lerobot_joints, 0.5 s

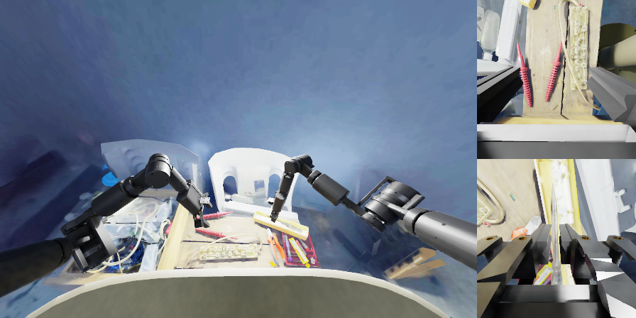R joints -35 85 42 -49 45 93 -25, 534 -194 79, -6 6 -100, 82 -57 -8, 11. L joints -129 -84 145 -100 -46 97 22, 478 126 194, 1 -34 -94, -100 -1 -1, 78. Torso joints 194. Base. Camera 115 -2 818, 78 -1 -63, -1 -100 0
{"right_j1.pos": -34.8, "right_j2.pos": 84.9, "right_j3.pos": 42.2, "right_j4.pos": -49.2, "right_j5.pos": 44.5, "right_j6.pos": 92.5, "right_j7.pos": -24.9, "right_grip.pos": 14, "left_j1.pos": -129.2, "left_j2.pos": -84.0, "left_j3.pos": 145.4, "left_j4.pos": -100.4, "left_j5.pos": -46.3, "left_j6.pos": 96.8, "left_j7.pos": 21.8, "left_grip.pos": 100, "t1.pos": 194.5, "forward.pos": 0.0, "left.pos": 0.0, "turn_left.pos": 0.0}

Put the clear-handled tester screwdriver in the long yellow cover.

{"right_j1.pos": -32.5, "right_j2.pos": 85.7, "right_j3.pos": 42.8, "right_j4.pos": -42.3, "right_j5.pos": 45.4, "right_j6.pos": 91.5, "right_j7.pos": -36.2, "right_grip.pos": 0, "left_j1.pos": -129.2, "left_j2.pos": -84.0, "left_j3.pos": 145.4, "left_j4.pos": -100.4, "left_j5.pos": -46.3, "left_j6.pos": 96.8, "left_j7.pos": 21.8, "left_grip.pos": 100, "t1.pos": 194.5, "forward.pos": 0.0, "left.pos": 0.0, "turn_left.pos": 0.0}
